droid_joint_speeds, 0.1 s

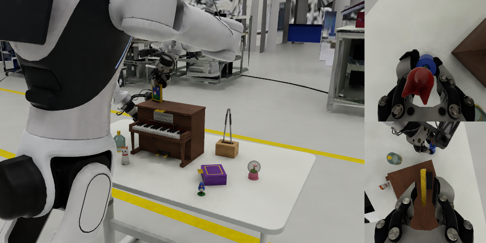R joints -7 -76 7 -75 -16 -13 61, 477 85 268, 13 48 -87, 96 -28 -1, 28. L joints 45 -58 -33 -59 46 -22 -26, 534 188 57, 45 -45 -77, -70 -71 1, 22. Camera -658 -730 565, 81 50 -31, 52 -85 0

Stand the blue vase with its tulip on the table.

[0.00, -0.01, 0.00, 0.01, -0.01, -0.01, -0.01, 0.81, 0.00, 0.00, 0.00, 0.00, 0.00, 0.00, 0.00, 0.91]
